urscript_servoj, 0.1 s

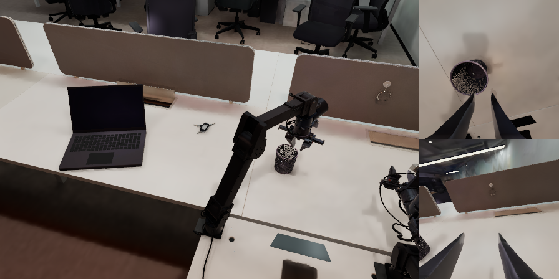R joints 3 22 8 15 -1 11, 276 -283 193, 100 8 -2, 8 -98 -18, 55. L joints -38 115 114 -78 -5 -19, 344 59 154, 16 -5 -99, -31 -95 0, 26. Camera -523 171 939, 71 20 -68, 27 -96 0
servoj([0.0517, 0.3838, 0.1406, 0.2694, -0.0184, 0.1884]) # right
rq_move(95) # right
servoj([-0.6559, 2.0045, 1.9923, -1.3650, -0.0944, -0.3297]) # left
rq_move(180) # left

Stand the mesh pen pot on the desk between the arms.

servoj([0.0467, 0.3864, 0.1379, 0.2669, -0.0262, 0.1926]) # right
rq_move(91) # right
servoj([-0.6680, 1.8834, 1.8758, -1.3114, -0.1171, -0.3451]) # left
rq_move(179) # left
